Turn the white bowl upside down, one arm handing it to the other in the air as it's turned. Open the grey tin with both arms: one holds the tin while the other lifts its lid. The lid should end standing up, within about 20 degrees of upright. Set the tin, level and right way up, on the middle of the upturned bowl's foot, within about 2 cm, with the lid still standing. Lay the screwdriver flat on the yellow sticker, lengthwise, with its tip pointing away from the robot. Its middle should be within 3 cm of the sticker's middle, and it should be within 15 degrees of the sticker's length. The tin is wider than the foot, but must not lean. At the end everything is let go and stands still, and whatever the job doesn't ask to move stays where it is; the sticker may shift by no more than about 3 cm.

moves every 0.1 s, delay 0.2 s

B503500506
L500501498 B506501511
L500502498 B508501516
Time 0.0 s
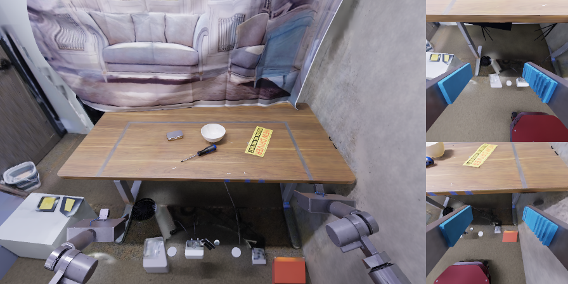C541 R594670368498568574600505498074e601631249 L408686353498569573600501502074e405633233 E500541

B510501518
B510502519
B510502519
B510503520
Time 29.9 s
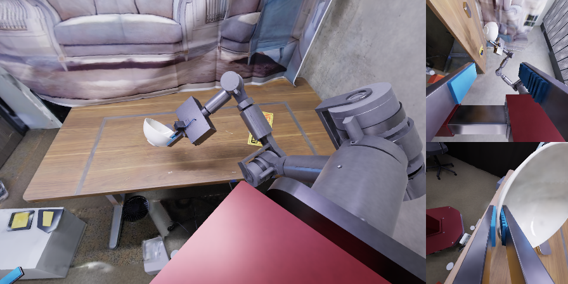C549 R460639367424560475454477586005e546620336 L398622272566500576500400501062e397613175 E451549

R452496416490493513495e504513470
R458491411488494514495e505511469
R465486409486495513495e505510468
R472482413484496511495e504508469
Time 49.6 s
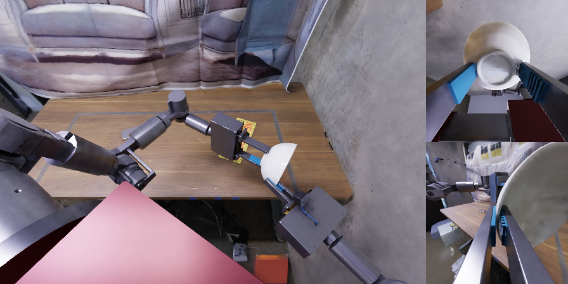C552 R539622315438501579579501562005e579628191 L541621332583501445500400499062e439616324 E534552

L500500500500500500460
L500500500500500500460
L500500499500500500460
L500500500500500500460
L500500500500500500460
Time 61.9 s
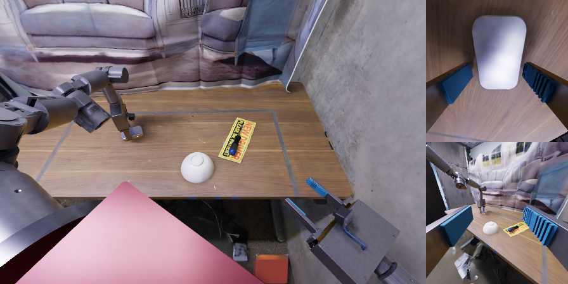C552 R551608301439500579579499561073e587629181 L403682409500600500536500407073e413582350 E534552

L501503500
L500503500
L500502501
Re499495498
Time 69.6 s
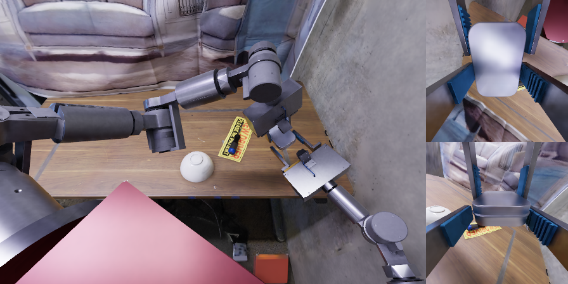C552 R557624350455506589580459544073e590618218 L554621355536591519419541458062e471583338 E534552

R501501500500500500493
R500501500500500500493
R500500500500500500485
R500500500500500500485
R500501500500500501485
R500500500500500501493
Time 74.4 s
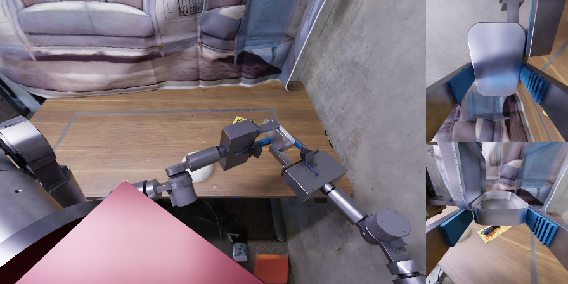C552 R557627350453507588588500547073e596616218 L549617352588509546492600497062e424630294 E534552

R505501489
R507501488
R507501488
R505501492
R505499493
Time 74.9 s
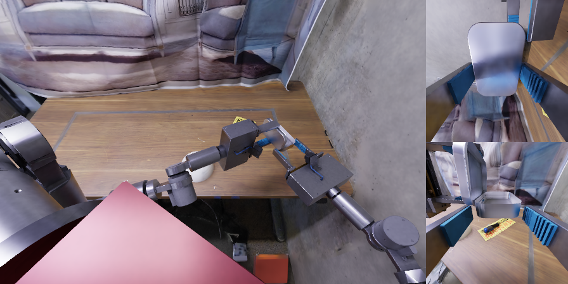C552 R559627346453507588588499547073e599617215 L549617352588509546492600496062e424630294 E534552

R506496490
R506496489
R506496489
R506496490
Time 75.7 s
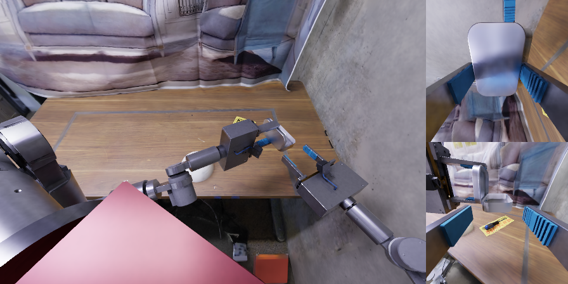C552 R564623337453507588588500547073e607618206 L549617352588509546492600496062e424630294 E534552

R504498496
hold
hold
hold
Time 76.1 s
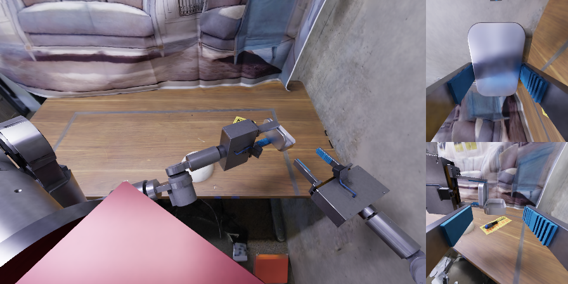C552 R568618331454507588588499547073e614616200 L549617352588509546492600496062e423630294 E534552

L498502501e498500499
L494508504e493500498
L487517508e487500496
L480524511499501500500e481499494
L473529512e476497492
L466531513499501500500e472496491
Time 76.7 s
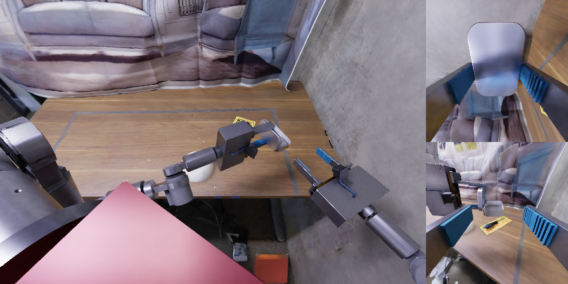C552 R568618331454507588588499547073e614616200 L545621354588508546493600497062e420630293 E534552

L459533512499502501500e469494491
L453532512e467492490
L449528510500502501500e468490489
L445524508499503500500e467487491
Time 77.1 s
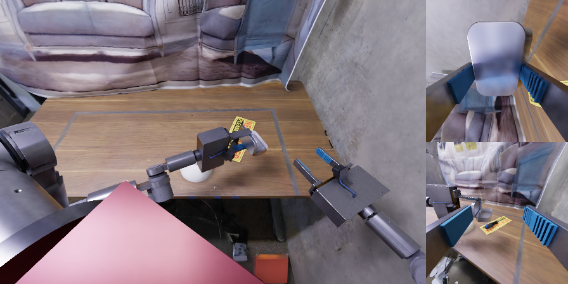C552 R568618331454507588588499547073e614616200 L529634359589509544492600496062e408627289 E534552

L443520506500503500500e469486491
L445512503500503500500e471485491
L448507500501504500500e474485493
L452502499501504500500e477485494
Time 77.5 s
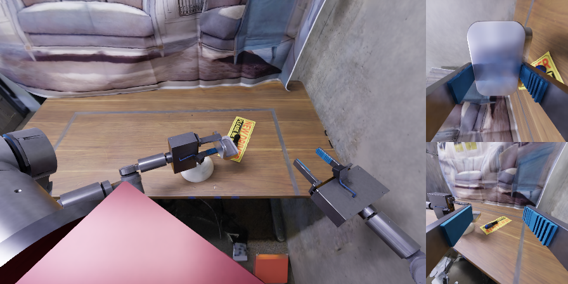C552 R568618331454507588588499547073e614616200 L506644362591509540492600496062e394622285 E534552

L459499498501503500500e480487495
L467497497501503500500e484489496
L475497498e489492498
L486498498500501500500e494495498
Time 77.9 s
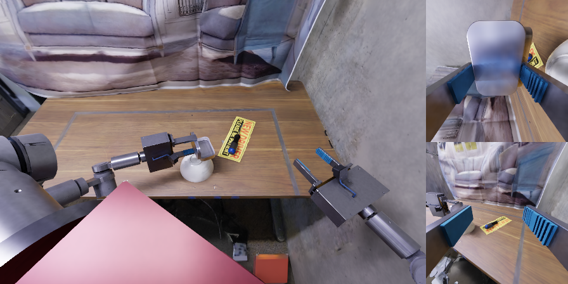C552 R568618331454507588588499547073e614616200 L485644361593509534492600498062e385616282 E534552

L495499499e498499500
hold
hold
hold
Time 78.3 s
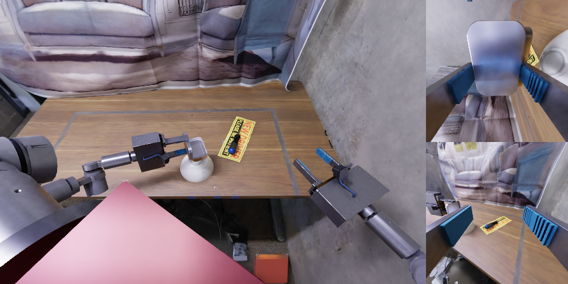C552 R568618331454507588588499547073e614616200 L481643361594508534492600498062e383614282 E534552

hold
L500509501e504503503
L499528503e513510505
L499540503e520515507
L502530500e517512506
L502511500e507505503
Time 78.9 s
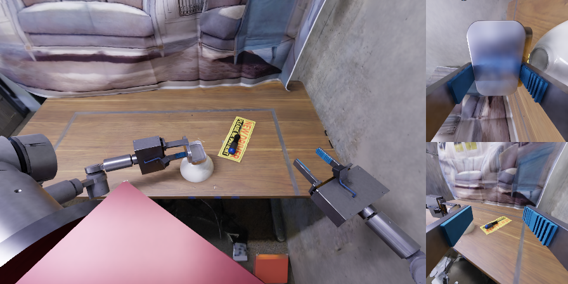C552 R568618331454507588588499547073e614616200 L480652362594509534491600497062e385616283 E534552

hold
hold
hold
hold
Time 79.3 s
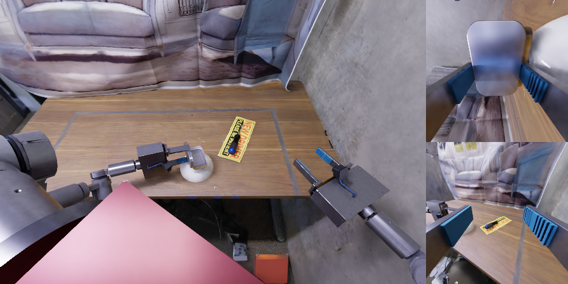C552 R568618331454507588588499547073e614616200 L481657362594509533491600497062e389618284 E534552

L500501500
L500503500
L500503500
L500504500
L500503500
L500502500
L500503500
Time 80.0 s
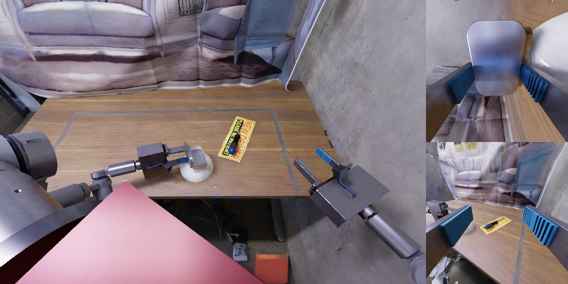C552 R568618331454507588588499547073e614616200 L480658362594509534491600497062e389619284 E534552

L500504500
L500500500
L500500500
hold
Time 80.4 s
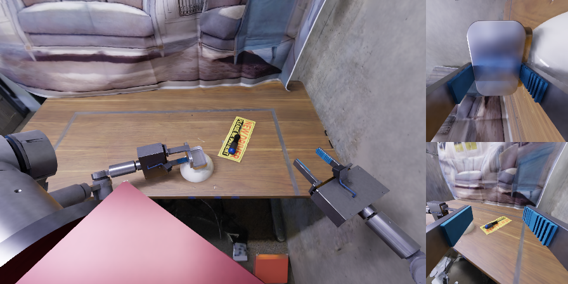C552 R568618331454507588588499547073e614616200 L480658362594508534492600497062e390619284 E534552

hold
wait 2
L500500500500500500514
L500499500500500500508
hold
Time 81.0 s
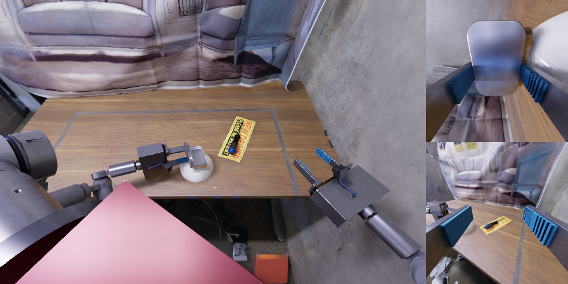C552 R568618331454507588588499547073e614616200 L480658362594508534492600497066e390619284 E534552

hold
L494499498
L489499496
L487500495
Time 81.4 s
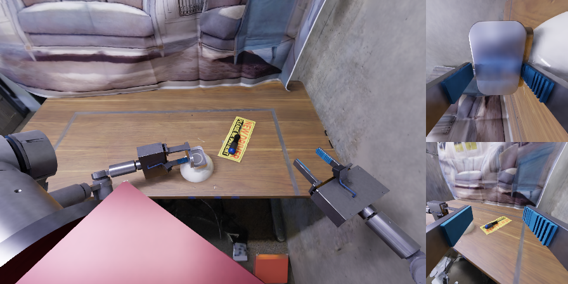C552 R568618331454507588588499547073e614616200 L480658362594508534492600497070e389619284 E534552

L491500497
L484489495
L475478491
L471468489
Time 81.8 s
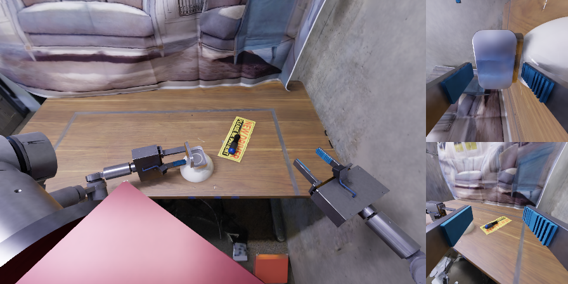C552 R568618331454507588588499547073e614616200 L475658360594509534492600497070e386617281 E534552

L469460488
L481477493
L495497498
hold
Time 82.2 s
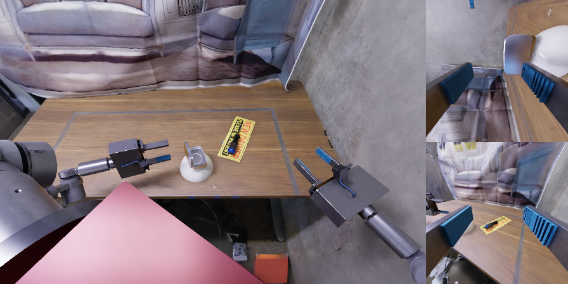C552 R568618331454507588588499547073e614616200 L464644356594508534492600498070e377609275 E534552

hold
hold
hold
hold
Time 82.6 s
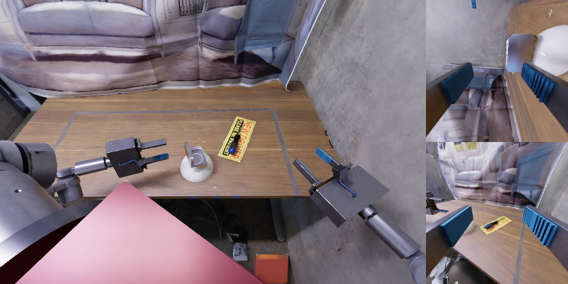C552 R568618331454507588588499547073e614616200 L463643356594508534492600498070e376608274 E534552

hold
hold
hold
hold
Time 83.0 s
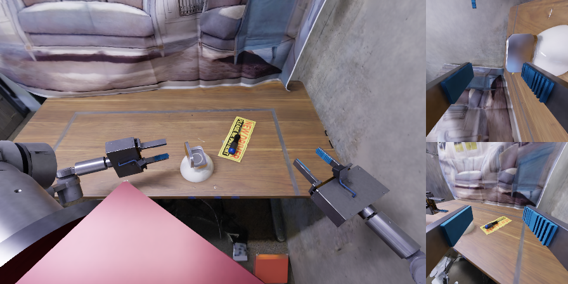C552 R568618331454507588588499547073e614616200 L463643356594508534492600498070e376608274 E534552

hold
hold
hold
hold
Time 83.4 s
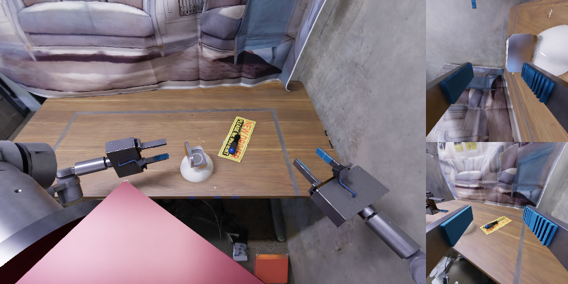C552 R568618331454507588588499547073e614616200 L463643356594508534492600498070e376608274 E534552

done
